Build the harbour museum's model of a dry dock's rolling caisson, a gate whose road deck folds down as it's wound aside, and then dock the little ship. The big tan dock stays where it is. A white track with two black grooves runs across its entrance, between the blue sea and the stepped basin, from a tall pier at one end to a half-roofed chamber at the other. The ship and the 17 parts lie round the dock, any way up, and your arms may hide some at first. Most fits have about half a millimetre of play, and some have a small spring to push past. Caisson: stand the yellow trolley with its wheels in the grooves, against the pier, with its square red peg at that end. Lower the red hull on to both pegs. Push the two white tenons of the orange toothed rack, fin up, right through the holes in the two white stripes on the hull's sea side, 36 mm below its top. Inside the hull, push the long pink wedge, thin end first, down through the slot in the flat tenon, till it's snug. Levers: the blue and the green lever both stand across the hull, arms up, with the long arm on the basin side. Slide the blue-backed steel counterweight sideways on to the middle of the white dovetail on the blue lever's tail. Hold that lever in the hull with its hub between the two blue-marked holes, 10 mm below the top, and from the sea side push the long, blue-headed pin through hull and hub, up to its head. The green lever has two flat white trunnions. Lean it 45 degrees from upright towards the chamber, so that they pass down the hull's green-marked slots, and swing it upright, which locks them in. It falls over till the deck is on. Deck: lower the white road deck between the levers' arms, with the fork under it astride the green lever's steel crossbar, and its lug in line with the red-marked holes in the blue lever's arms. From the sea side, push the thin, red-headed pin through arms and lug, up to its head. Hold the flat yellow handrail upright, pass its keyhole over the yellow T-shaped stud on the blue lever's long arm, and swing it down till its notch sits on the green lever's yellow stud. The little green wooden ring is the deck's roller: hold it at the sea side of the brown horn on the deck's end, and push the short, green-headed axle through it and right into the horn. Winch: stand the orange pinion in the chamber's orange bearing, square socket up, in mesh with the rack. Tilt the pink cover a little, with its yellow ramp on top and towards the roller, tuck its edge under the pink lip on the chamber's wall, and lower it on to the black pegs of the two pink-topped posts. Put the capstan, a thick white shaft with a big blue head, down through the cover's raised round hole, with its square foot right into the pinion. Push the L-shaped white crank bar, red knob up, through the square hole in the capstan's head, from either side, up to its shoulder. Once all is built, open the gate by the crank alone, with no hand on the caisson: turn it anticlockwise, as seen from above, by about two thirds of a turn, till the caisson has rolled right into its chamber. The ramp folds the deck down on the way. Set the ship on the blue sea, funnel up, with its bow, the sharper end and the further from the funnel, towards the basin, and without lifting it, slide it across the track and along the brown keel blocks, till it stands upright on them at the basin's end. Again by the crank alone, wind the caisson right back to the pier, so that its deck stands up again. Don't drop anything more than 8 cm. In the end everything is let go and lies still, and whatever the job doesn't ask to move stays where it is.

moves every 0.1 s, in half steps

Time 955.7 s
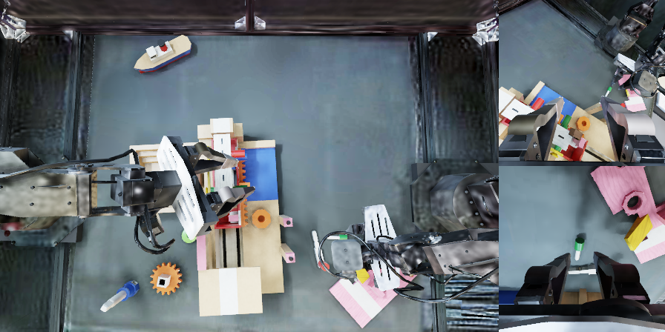C584 R555664227472596496511499401030 L497617257574566512545464418048

R507524508 L426538481522520535500
R510518509 L424534481522522535500
R511516509 L419534485522522535500
R510514509 L417534486522522535500
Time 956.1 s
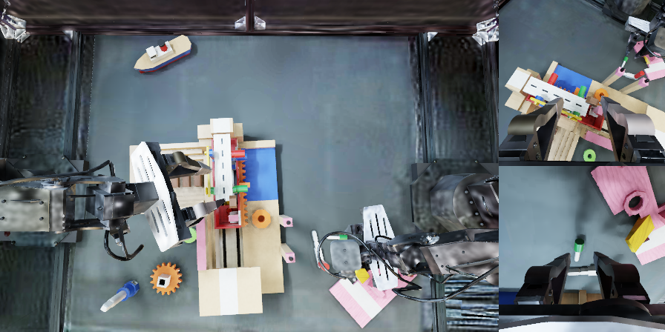C584 R555664226472596496511499401030 L485622254562578513539484409048

R510514509 L417536486520522535500
R510514509 L418538483521524537500
R510514509 L428550474515524539500
R510514509 L435560465510524541500
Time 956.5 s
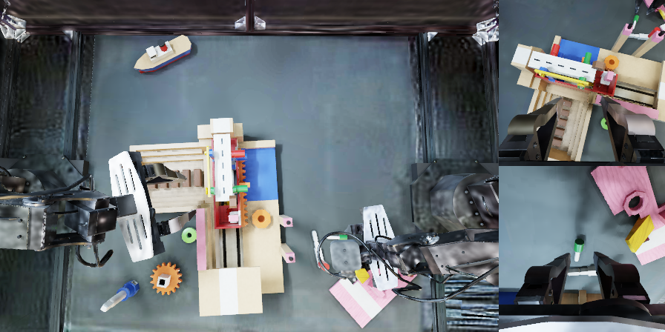C584 R555665226472596496511499401030 L474627250547587513527500404048

R510514509 L456548477505516528500
R510514509 L468556473501512527500
R510514509 L473568463498512530500
R510514509 L474568460498512530500
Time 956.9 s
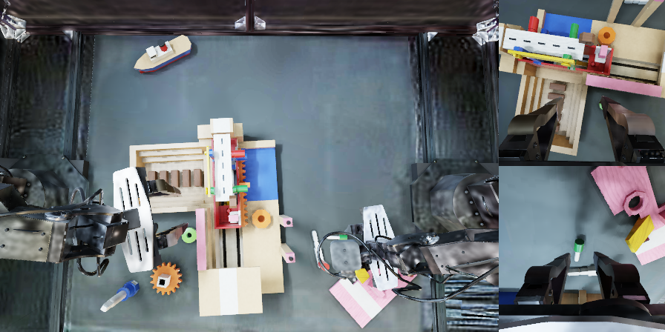C584 R555665226472596496511499401030 L469636244534593510520503402048

R510514509 L479568456496510531500
R510514509 L483570457494508532500
R510514509 L486564458494508527500
R510514509 L487564460494506525500
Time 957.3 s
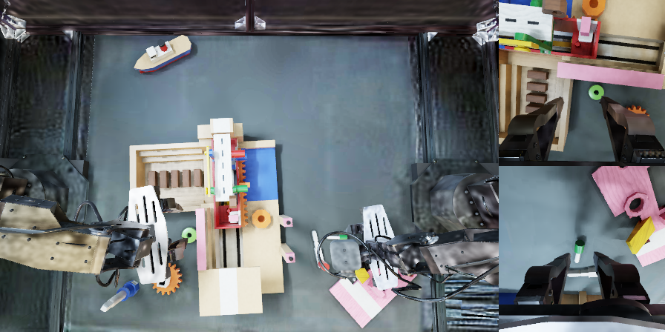C584 R555665227472596497511500401030 L467647236519598505516502401048

R507510508 L485564463496506525500
R506510506 L489552472496504520500
R506510506 L490544478498502518500
R506510506 L492540484499502515500
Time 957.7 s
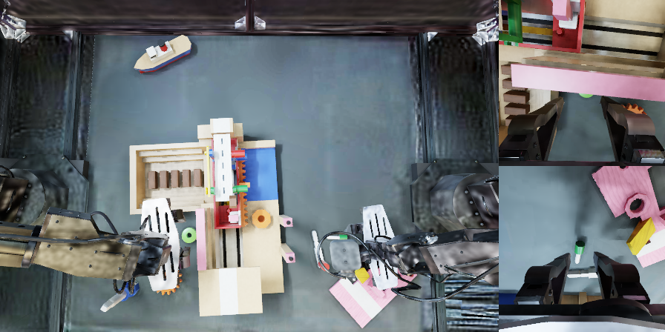C584 R556665227472596497511500401030 L467656231508600502515501401048

R507508508 L489538487499502515500
R507508508 L491528492499502511500
R506508506 L492524494499502509500
R506508506 L493520498500502506500
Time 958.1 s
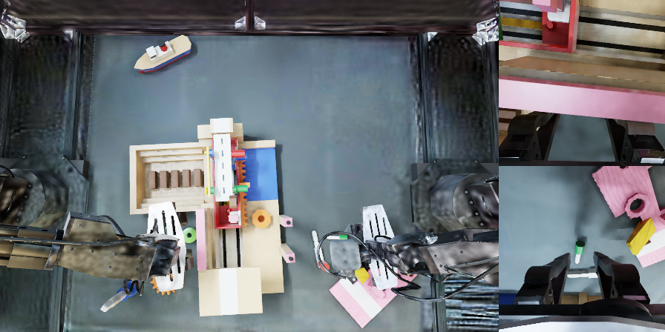C584 R556665227472596497511500401030 L466661229503600501516501401048

R507508508 L493520498500502506500
R507508508 L493520498
R507508508 L493516498
R506508506 L492514501
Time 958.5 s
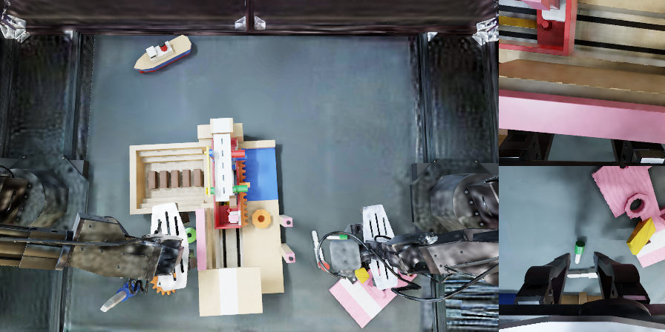C584 R556665227472596497511500401030 L467663228502600501516501401048

R507508508 L492516501
R506506506 L490514501
R506506504 L488510502
R504506505 L486508503
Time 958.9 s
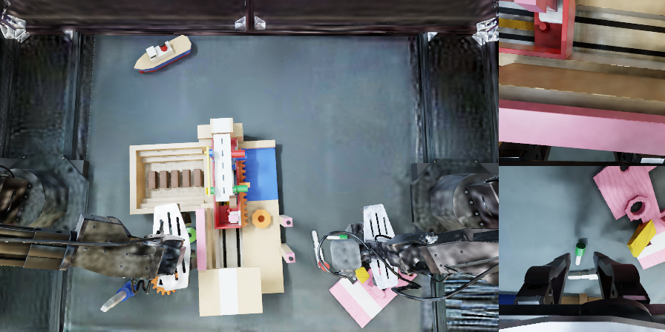C584 R556666227473596497511500401030 L467664228503600501515500401048

R504506505 L484508503502504506500
R504506505 L486506503
R504506505 L487506504
R504506505 L489504504
R501504504 L489504504
R503504503 L489504504
R503504503 L489504504
R503504503 L489504504
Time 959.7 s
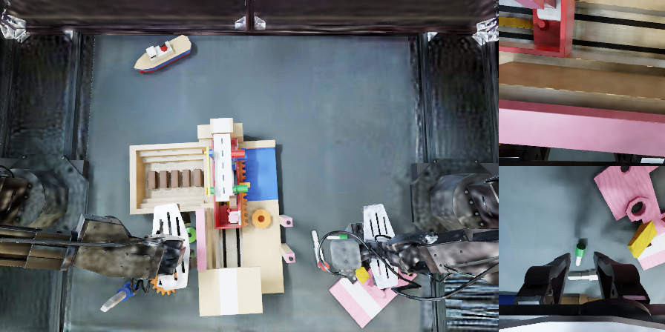C584 R556666227473596497511500401030 L467665228502600501515501401048

R503504503 L491504503
R503504503 L492504503
L492504503
L492504503
L494504502
L494504502
L494504502
L494502502
L494502502
L496502501
L496502501
L496502501
L496502501
L496502501
L496502501
hold
L496502501
L496502501
L496502501
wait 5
L498510501
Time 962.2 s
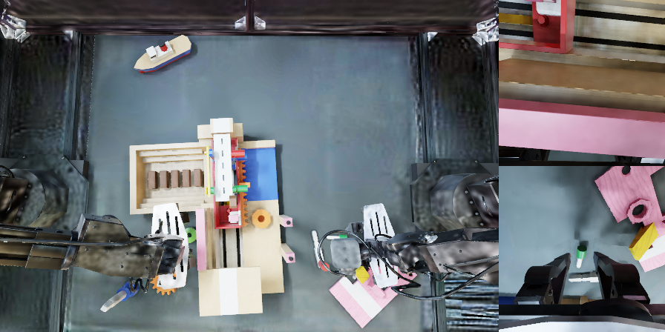C584 R557666227473596498511501401030 L466665229500600502514502401048

L496520501500498500500
L500524500
L502524499
L502518499
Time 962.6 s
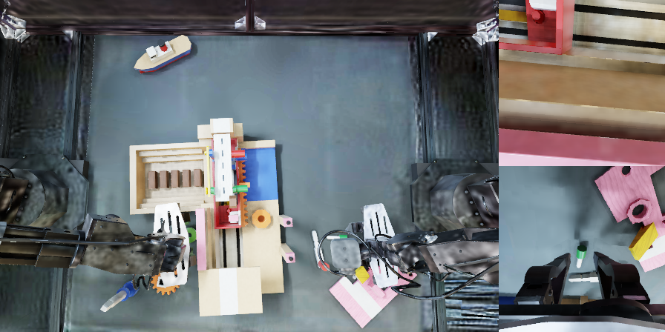C584 R557666227473596498511501401030 L465669229500600502514502401048

L500516500
L502516499
L502512499
L502508499
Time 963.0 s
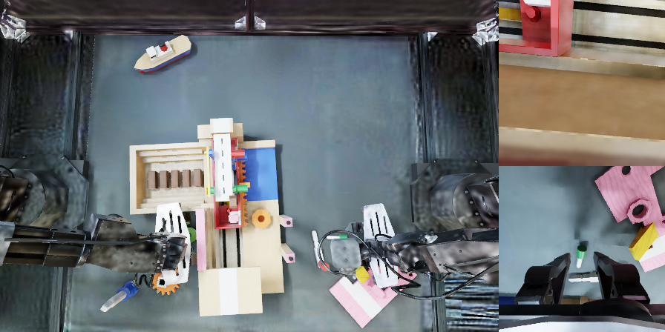C584 R557666227473596498511501401030 L465672229500600502514502401048

L502506499
L500508500
L500506500
L500504500
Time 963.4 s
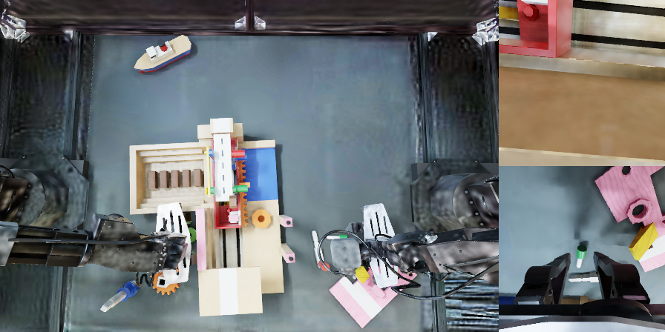C584 R557666227473596498511501401030 L465673229500600502514502401048

hold
hold
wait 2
L500500500499498498460
L502500499499498498460
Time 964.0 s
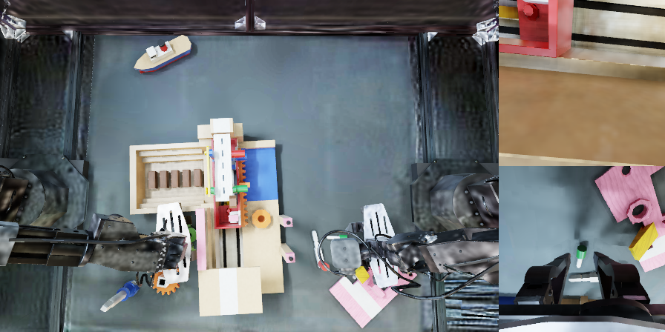C584 R557666227473596498511501401030 L465673229501600502514502401034

L502498499500498500466
L500498500500498500468
L502498499500500500468
L502500499500500500468
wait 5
R496510501
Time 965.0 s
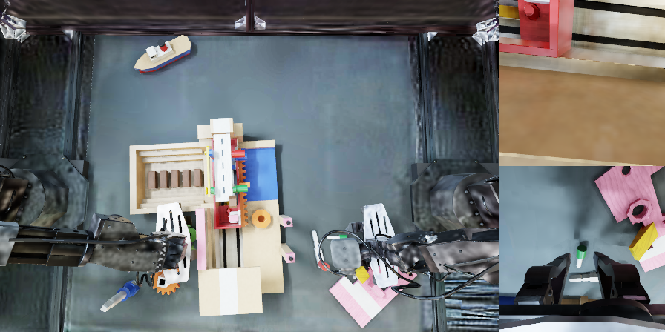C584 R557667227474596498511501401030 L465673229501600502515502401033

R493518498
R491524499
R492522501
R494518502
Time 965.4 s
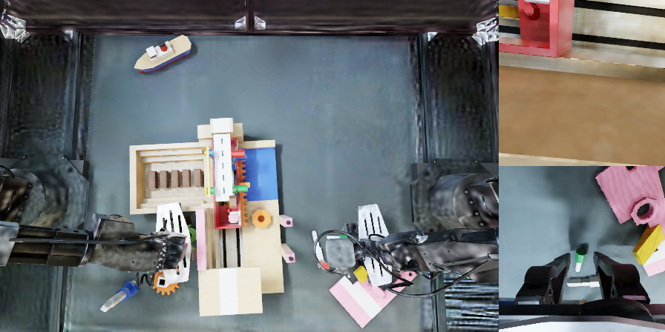C584 R555670227473596498511501401030 L465673229501600502515502401033

R496516501
R496516501
R498514501
R498510501
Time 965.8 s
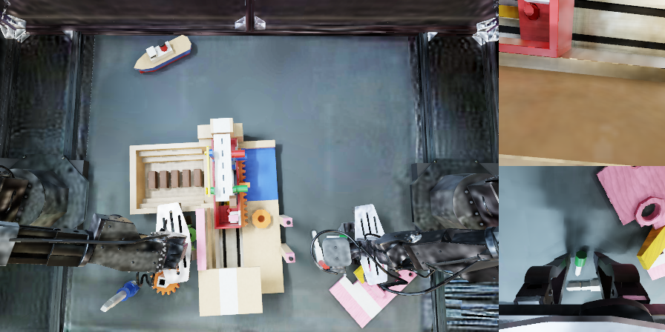C584 R554673227473596498511501401030 L465673229500600502515502401033

R498508501
R498506501
R499506503
R501504502
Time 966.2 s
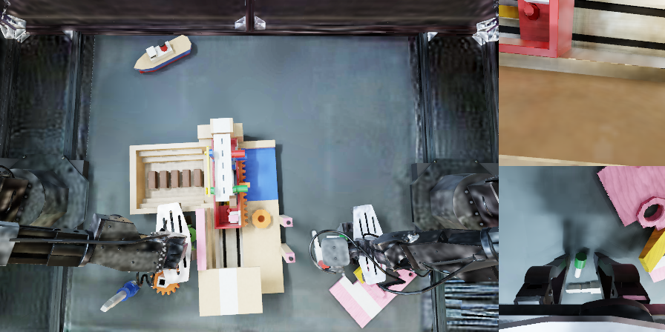C584 R554674227473596498511501401030 L465673229500600502515502401033

hold
hold
hold
R501500502500498500470
R501500502500498500470
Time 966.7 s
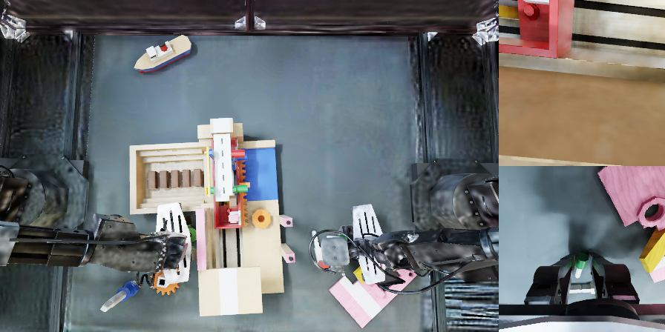C584 R554674227473596498511501401016 L465673229500600502515502401033

R501500502500500500484
R500500500500500500487
R500500500500500500487
R500500500500500500487
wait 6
L500482500
L502464499
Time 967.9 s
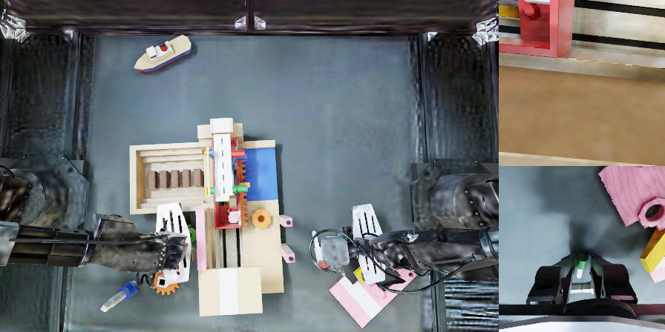C584 R554674227473596498512501401014 L465672229500600502515502401033

L502450499
L502444499
L497458497502502499490
L493470492506504498490
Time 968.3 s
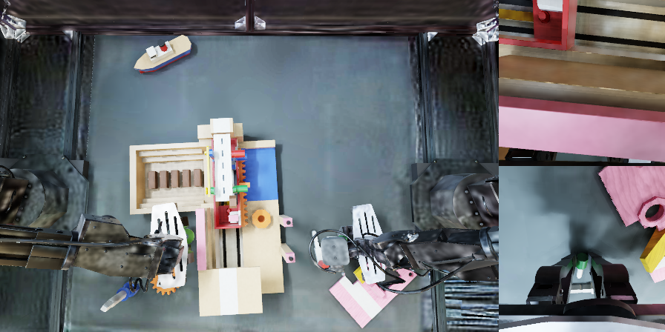C584 R554674227473596498512501401014 L465666229500600502515502401033

L494460494506492492490
L497444499506482485490
L501434508505476484490
L497436511503474484490
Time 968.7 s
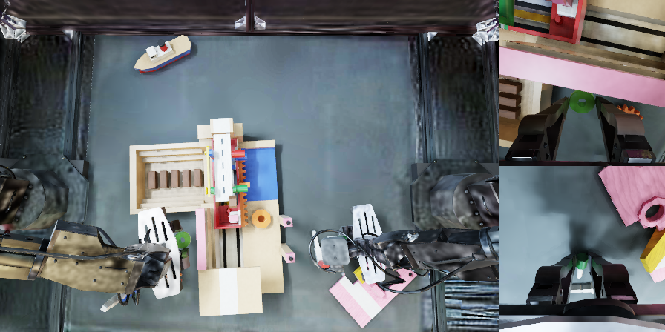C584 R554674227473596498512501401014 L465658228506600506524504403033

L496434514501472483490
L499430515499470479490
L498428520497468478490
L500428519497468478490
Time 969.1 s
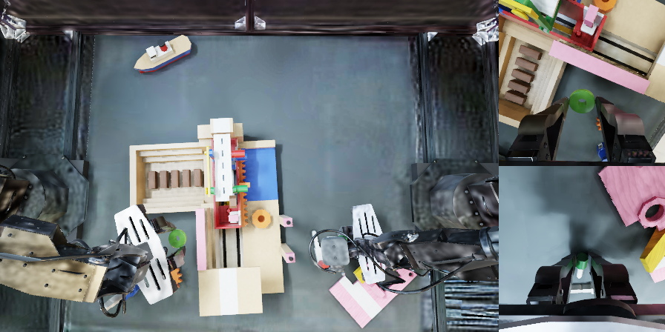C584 R554674227473596498512501401014 L465645230517598507543499410033

L504432518494468477490
L510434518492470475490
L527442510487470473490
L537450504484470472490
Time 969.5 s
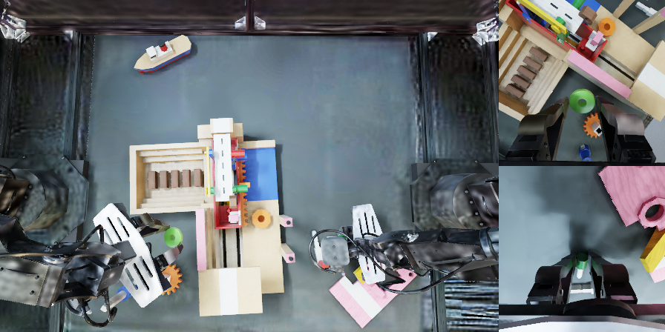C584 R554674227473596498512501401014 L467633232531595505560485421033

L556460498480472471490
L569466492478474472490
L580476486474474473490
L585486482470476474490
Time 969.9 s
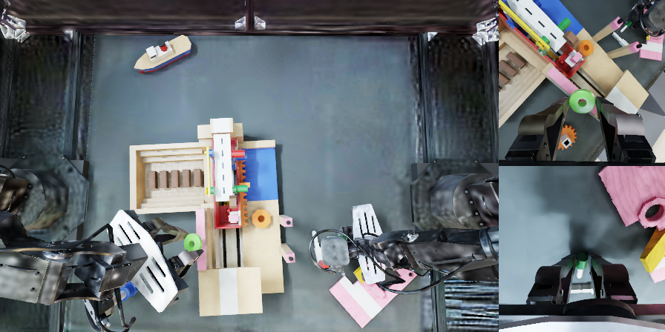C584 R554674227473596498512501401014 L478628229546589498566464434033

L561492488479484482490
L562492490479482482490
L574490488474478479490
L587488488469476477490
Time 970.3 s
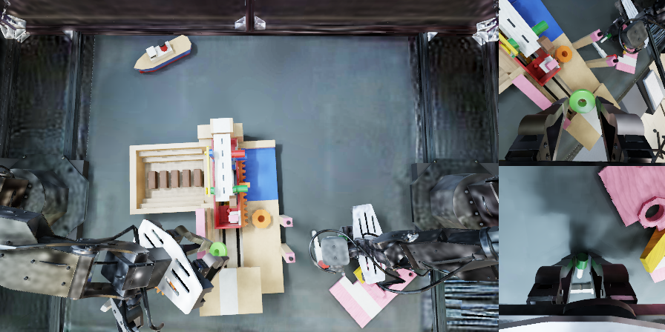C584 R554674227473596498512501401014 L489627226556582491568448448033

L588486492469474477490
L588482498468474475490
L587482500468474475490
L586478505468474473490
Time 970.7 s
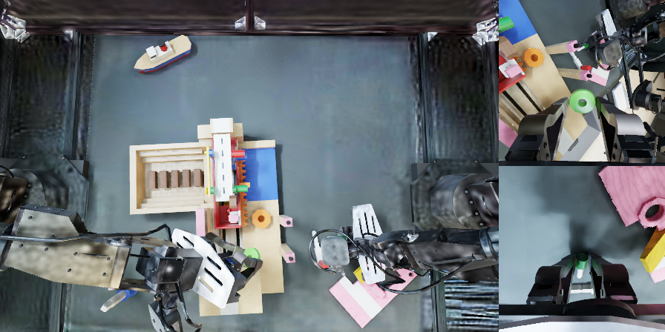C584 R554674227473596498512501401014 L503626224568572485566431468033

L585474507468474473490
L582464511471476470490
L580458513472478467490
L573442516477482461490
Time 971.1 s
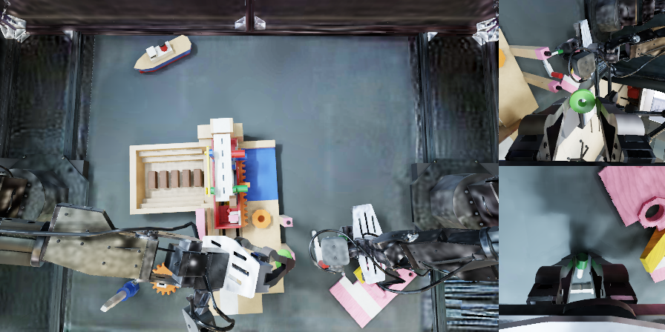C584 R554674227473596498512501401014 L515622224579559483558419487033

L566432514480486458490
L553418514486492458490
L540420512491494461490
L530428513493494466490
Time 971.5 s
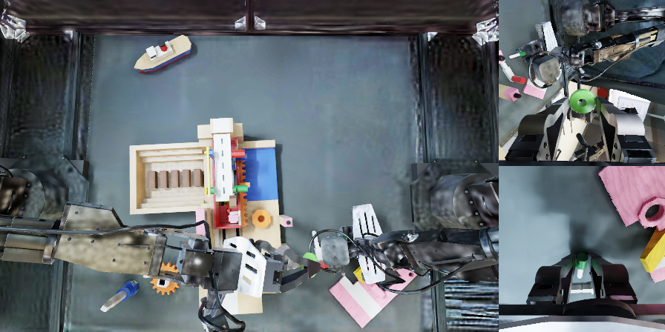C584 R554674227473596498512501401014 L524611224591537482537407497033

L519450513495494479490
L511454515492494484490
L509456514492494484490
L506452513492494484490
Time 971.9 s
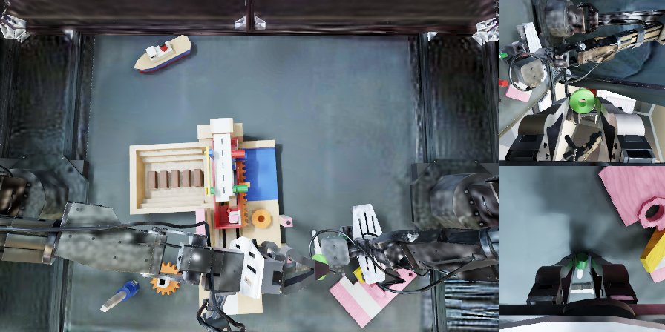C584 R554674227473596498512501401014 L526606224594528483529404500033

L504452513492494484490
L503454514493496485490
L501454510496498487490
L500456513496496487490
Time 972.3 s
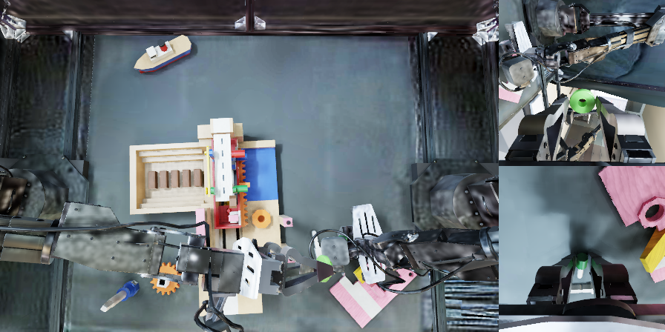C584 R554674227473596498512501401014 L526603225596524483524403502033

L500456513496496487490
L500458513494496487490
L499466511497498491490
L499472511497498492490
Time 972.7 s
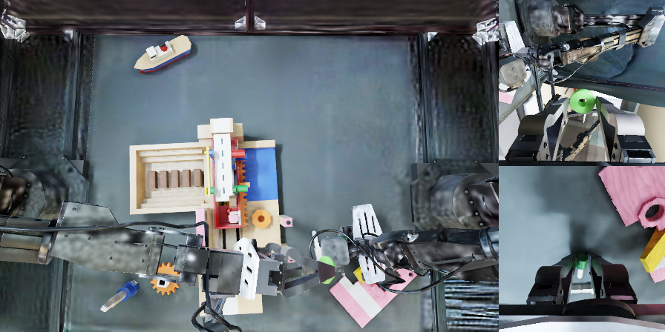C584 R554674227473596498512501401014 L526600225597520484521402504033

L499474511497498492490
L500476513496496495490
L498476513496496495490
L499478511498498494490
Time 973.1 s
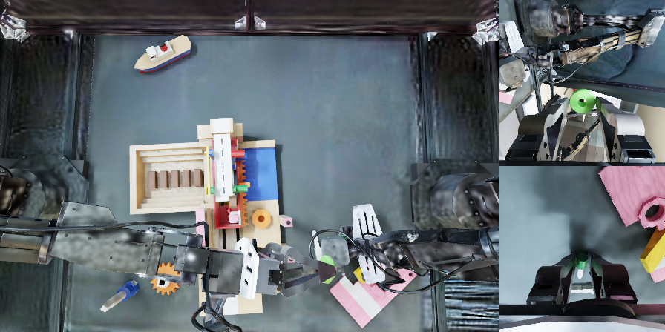C584 R554674227473596498511501401014 L526600225597519484520402504033

L498478513498498494490
L498474513498496494490
L500478513498496494490
L499478511496498495490
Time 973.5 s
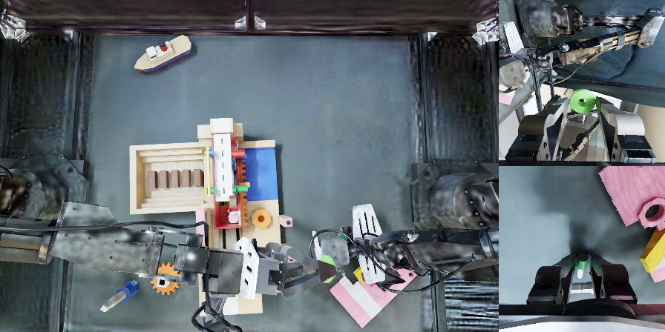C584 R554674227473596498511501401014 L526599225597519484520402504033

L499478511496498495490
L499478511498498494490
L500478513498498494490
L498476513498496494490
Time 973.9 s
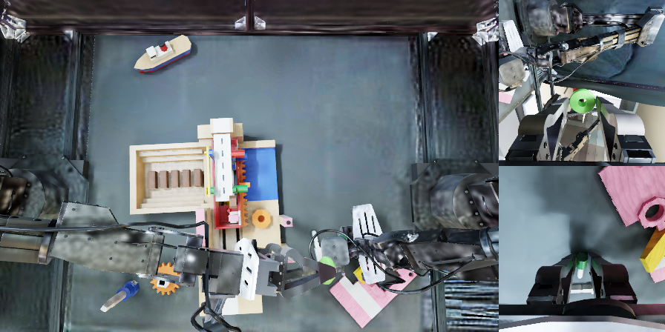C584 R554674227473596498511501401014 L526599225597519483520402504033

L498476513498496494490
L500478513498496494490
L499478511
L491472518484494491490
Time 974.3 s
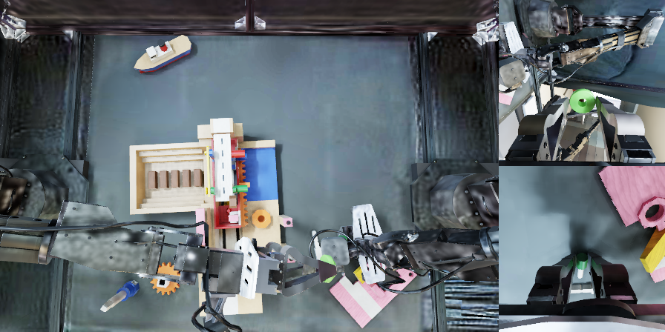C584 R554674227473596498511501401014 L526599225597519484520402505033

L484466527470490485490
L480484534459486486490
L478508541459486491490
L474528542458486495490
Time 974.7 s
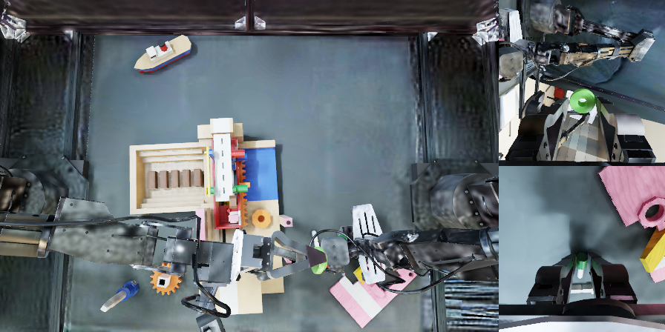C584 R554674227473596498511501401014 L524600228598512486515405526033

L472528541458486495490
L472528541458486495490
L470532542458486495490
L466534543458484495490
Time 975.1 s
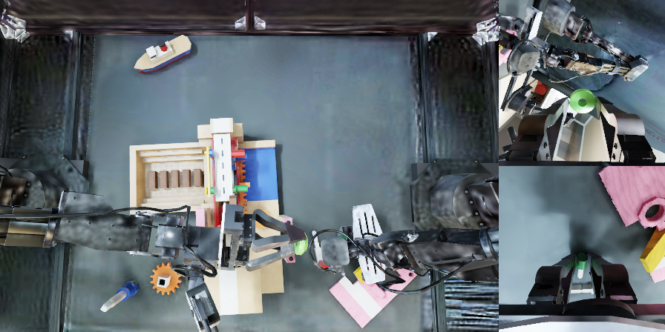C584 R554674227473596498511501401013 L519608233599507491511416554033

L464536544456484496490
R502484499 L462538542457486498490
R502466499 L462536542459486497490
R499450498 L459536541461486496490
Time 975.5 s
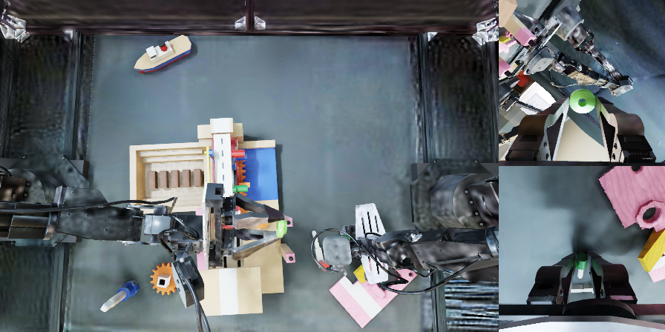C584 R556672228475597498511501401013 L512614239600505496506434575033

R494442496 L459534541463488496490
R480436496496502501490 L460532537466488494490
R472434499496504499490 L461528536471488495490
R461428503492512496490 L468524530475492496490
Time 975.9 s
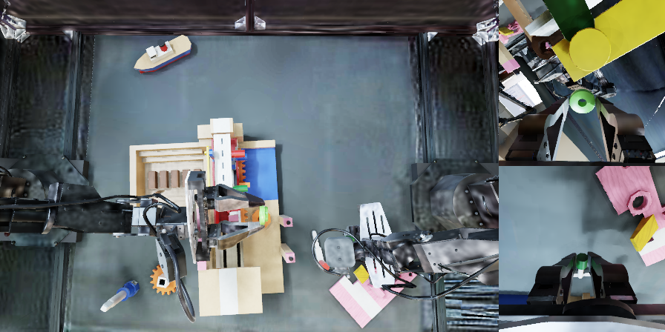C584 R555664228477597498510500400013 L507619243600502500501449586033

R451420506490516495490 L473520526480492498490
R453428505490514495490 L479516524487494498490
R458424506487514494490 L483512518489494499490
R457416504485512494490 L485510518491496499490
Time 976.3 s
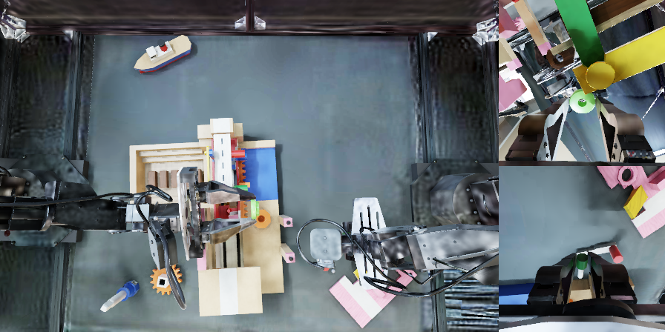C584 R548652230484598494499494400013 L503621245600501502498459591033

R458410506485512492490 L485510518491496499490
R467434503489508497490 L489506516493496498490
R472434503487504498490 L492506513
R472424503484504497490 L492506513
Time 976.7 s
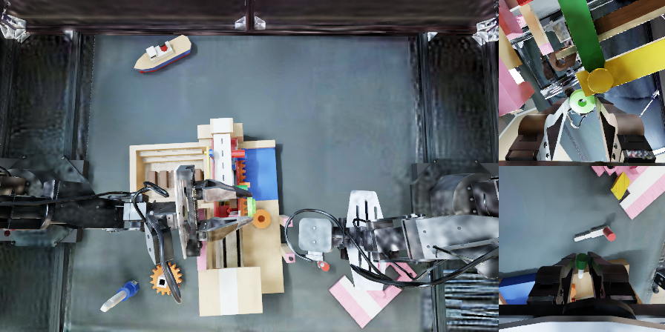C584 R544641231488598487493487401013 L502622246600500503497462593033

R468410506482504496490 L490510514496496501490
R474432504487502498490 L494506513
R475434506483500499490 L494506513
R471424508474496498490 L495504510
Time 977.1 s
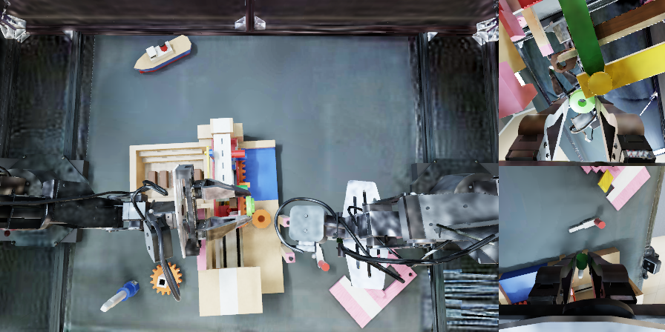C584 R540631232492597478491477403013 L501622246600500503497464593033

R468422511472496499490 L495504510
R460438518467496503490 L495502510
R451452518462492506490 L497502509
R442472528460494511490 L497502509
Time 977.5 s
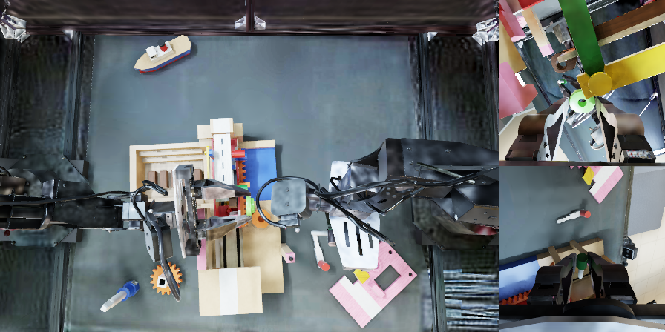C584 R534623236494591458493458410013 L501622246600500504497464593033

R439484531459496516490 L497502509
R442492534462498519490 L497502509
R449492532469500521490 L497502509
R463488523480500517490 L497502509
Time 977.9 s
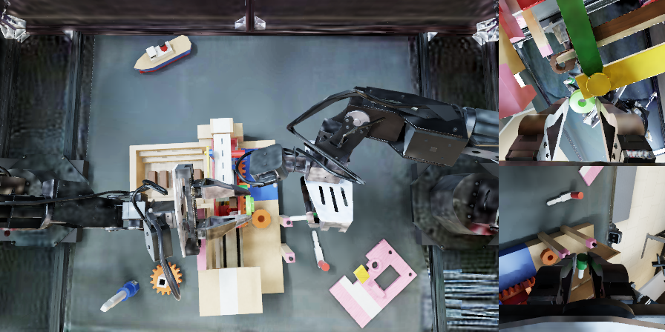C584 R527625241488580442497441419013 L501622247600500504497464593033

R470486518484500516490 L496502508
R470484517486500515490 L497502503
R472484518488500515490
R479482511492500513490
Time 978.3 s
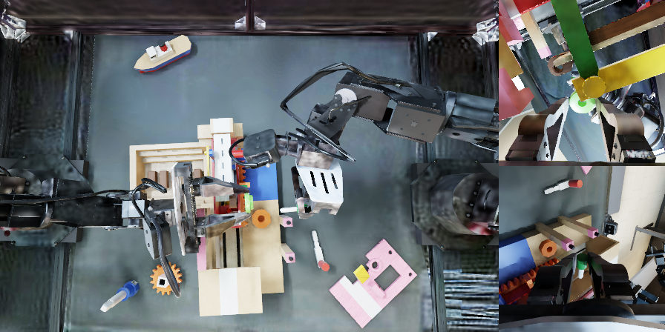C584 R522626245483574435498434425013 L501623247600500505496464593033

R482482508494500513490
R482480510494500513490
R481482513494500513490
R483482512494500513490
